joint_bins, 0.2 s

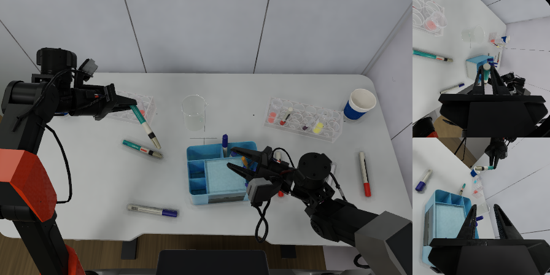R joints 31 93 -30 -54 31 -54, 277 -61 216, 45 88 -14, 60 -19 78, 34. L joints -3 119 -121 61 -45 -29, 397 188 247, 36 -71 -61, 5 -64 77, 14. Camera 5 -5 853, 45 1 -89, 1 -100 -1

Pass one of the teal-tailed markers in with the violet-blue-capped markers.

126 131 130 116 139 119 88 119 128 136 123 120 114 0
